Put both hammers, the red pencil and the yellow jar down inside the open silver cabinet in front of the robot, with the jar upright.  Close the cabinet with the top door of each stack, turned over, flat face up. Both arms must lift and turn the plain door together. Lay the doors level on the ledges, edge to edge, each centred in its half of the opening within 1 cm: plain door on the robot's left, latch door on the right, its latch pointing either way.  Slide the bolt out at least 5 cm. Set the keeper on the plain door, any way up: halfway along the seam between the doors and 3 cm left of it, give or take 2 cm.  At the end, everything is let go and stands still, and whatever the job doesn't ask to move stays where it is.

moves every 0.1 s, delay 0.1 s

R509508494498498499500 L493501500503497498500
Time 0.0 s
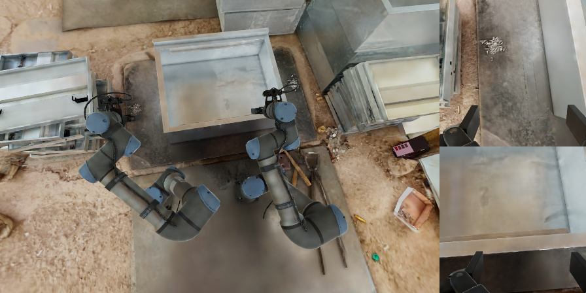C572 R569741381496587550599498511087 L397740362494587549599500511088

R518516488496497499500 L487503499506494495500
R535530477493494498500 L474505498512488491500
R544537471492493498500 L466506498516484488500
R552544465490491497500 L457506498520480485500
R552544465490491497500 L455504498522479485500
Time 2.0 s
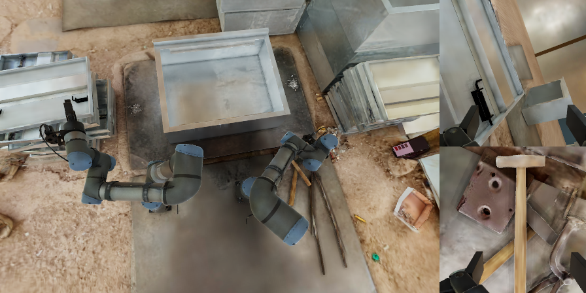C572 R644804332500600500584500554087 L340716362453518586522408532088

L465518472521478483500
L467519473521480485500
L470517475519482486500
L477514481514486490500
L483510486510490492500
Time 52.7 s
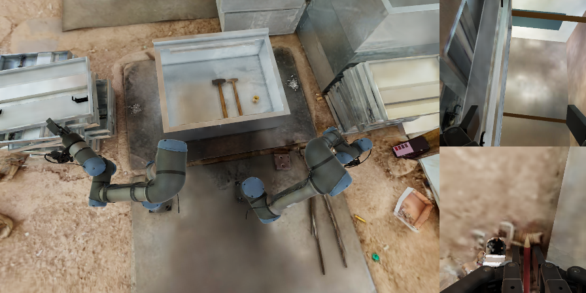C572 R720844345500600500405500468016 L323726348426506567488401497088

hold
hold
R500499500500500499485
R500498500500499499485
R500498500500499499485
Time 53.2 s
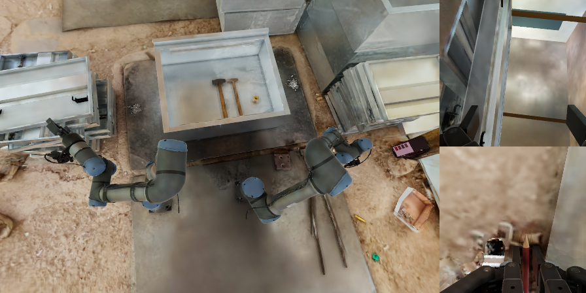C572 R720844344500600500405500468005 L323726348426506567488401497088

R499497500500499500495
R499498500500499500495
R499498500500500500495
hold
hold
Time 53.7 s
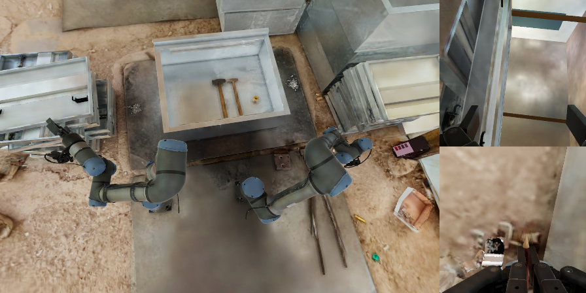C572 R720843344500600500406500467005 L323726348426506567488401497088

R504498491
R508496480
R504478476
R497460481
R486436489
R481428492
R468428509
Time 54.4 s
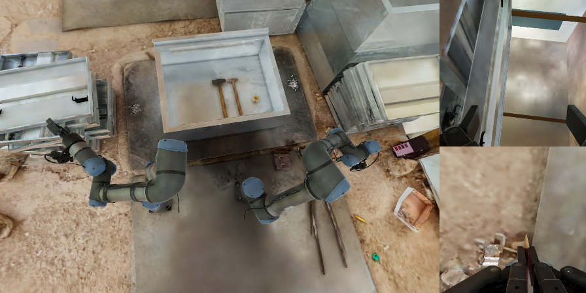C572 R719828336500600500406500467005 L323726348426506567488401497088

R460435523501501500495
R450449540
R448457546501502501495
R445464553
R446463552501502501495
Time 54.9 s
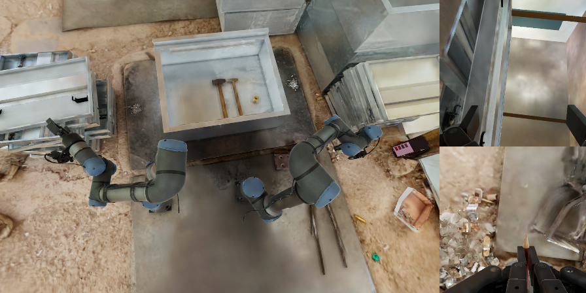C572 R697801352500600501405500469005 L323726348426506567488401497088

R445464552501502500495
R445464552
R445464552501502500495
R446463552
R446462552501502500495
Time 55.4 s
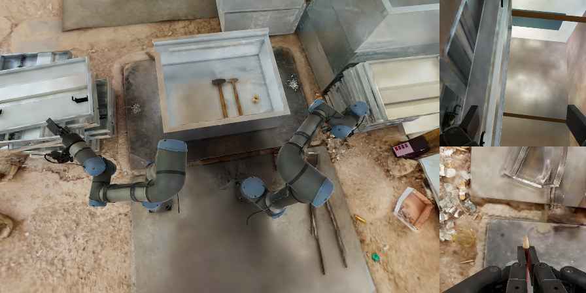C572 R672785374500600502404500472005 L323726348426506567488401497088

R445463552501502501495
R445465552
R444467553501502501495
R443472555
R442475555501502500495
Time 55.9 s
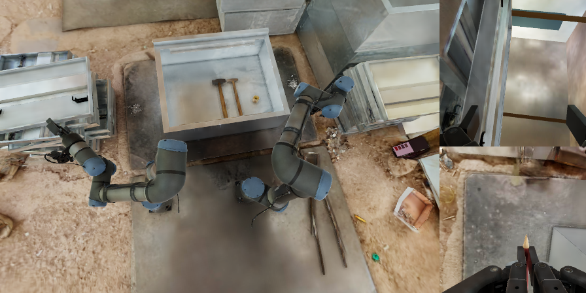C572 R647769398499600503403500475005 L323726348426506567488401497088

R441481556
R441484557500502500495
R441491558
R440494558500502500495
R440498557
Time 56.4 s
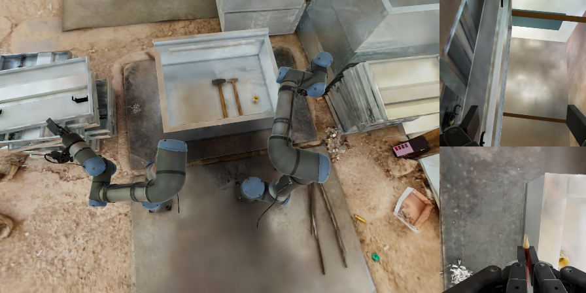C572 R620763423499600503403500477005 L323726348426506567488401497088

R440499557501502501495
R440501557
R439501558501502501495
R439504558
R440507557
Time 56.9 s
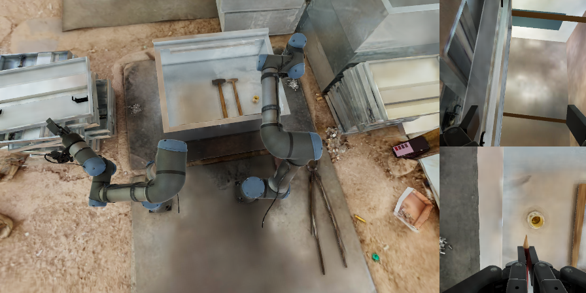C572 R593763449498600505402499479005 L323726348426506567488401497088

R445524552500501500495
R449538548
R463561535
R474571525500501500495
R489582510
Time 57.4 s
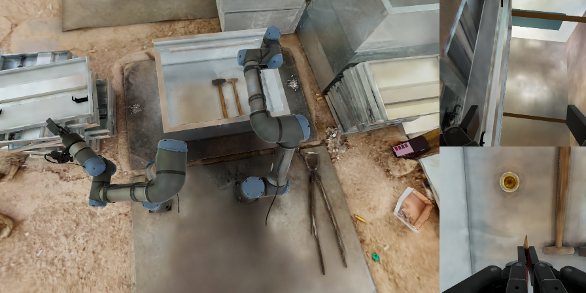C572 R573778467498600505402499480005 L323726348426506567488401497088

R495583505
R500584500
R500583500
R500570500
R500558500
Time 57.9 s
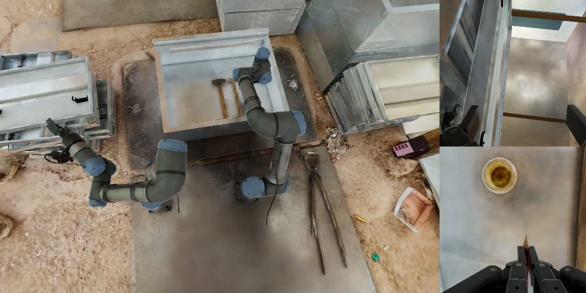C572 R571814469498600505402499481005 L323726348426506567488401497088

R500538500
R500529499
R500520500
R500519500
R500512500
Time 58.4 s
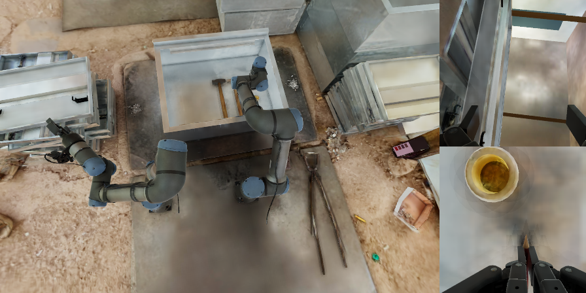C572 R571830469498600505402499481005 L323726348426506567488401497088

R500506500
hold
hold
hold
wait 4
R500500500500500500517
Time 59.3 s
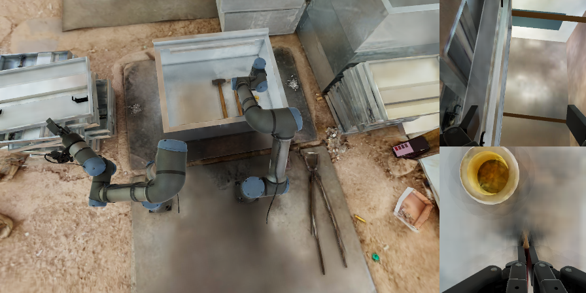C572 R571832469498600505402499481005 L323726348426506567488401497088

R500500500500500500517
R500500500500500500517
R500500500500500500507
hold
hold
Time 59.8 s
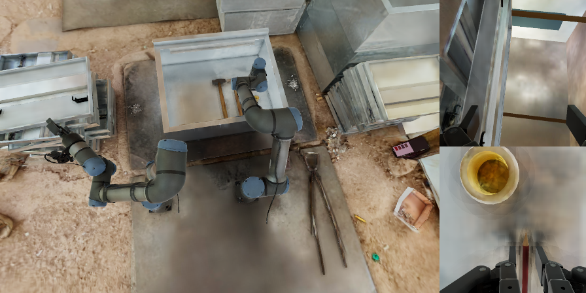C572 R571832469498600505402499481022 L323726348426506567488401497088

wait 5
R500485500
R500470500
R500444500
R500429500
R500417500
R500416500
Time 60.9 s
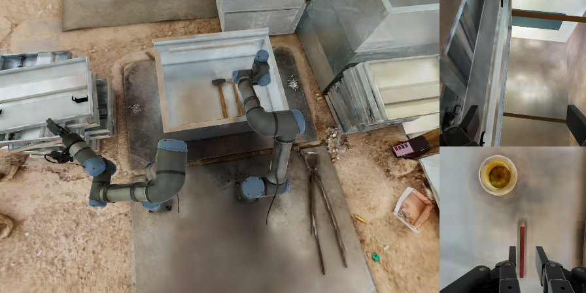C572 R571813469498600505402499481022 L323726348426506567488401497088

R499416499
R498416499
R488418496504496500500
R479420494507493500500
R459433487513487499513
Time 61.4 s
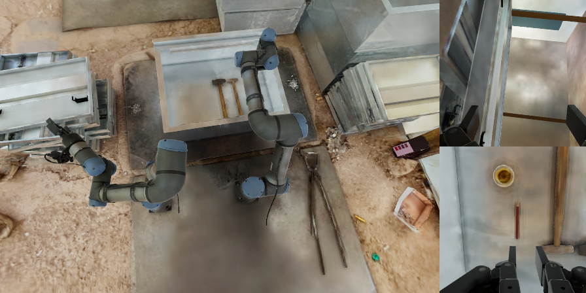C572 R569776468498600507402500479022 L323726348426506567488401497088

R446444484516484499513
R431464478520479499523
R427475477522477499511
R422485475523475499520
R422485476523476498511
